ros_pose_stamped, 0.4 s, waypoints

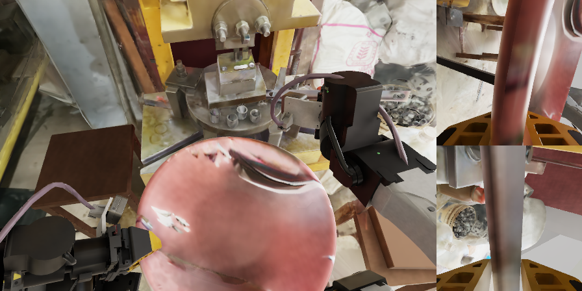R 357 -237 970, 91 -22 -35, 38 9 92, 21. L 68 106 863, 32 -78 -54, 21 -50 84, 15. Camera -34 -43 1351, 56 8 -82, 7 -100 -4
right_pose: {position: {x: 0.3573, y: -0.2372, z: 0.9703}, orientation: {x: 0.597, y: 0.566, z: 0.310, w: 0.476}}
right_gripper: {position: 0.0209}
left_pose: {position: {x: 0.0675, y: 0.1063, z: 0.8632}, orientation: {x: 0.861, y: 0.173, z: 0.089, w: 0.470}}
left_gripper: {position: 0.0145}

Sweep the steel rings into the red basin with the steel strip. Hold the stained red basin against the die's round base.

right_pose: {position: {x: 0.3572, y: -0.2372, z: 0.9706}, orientation: {x: 0.598, y: 0.565, z: 0.314, w: 0.475}}
right_gripper: {position: 0.0000}
left_pose: {position: {x: 0.0662, y: 0.1062, z: 0.8680}, orientation: {x: 0.859, y: 0.169, z: 0.089, w: 0.476}}
left_gripper: {position: 0.0000}
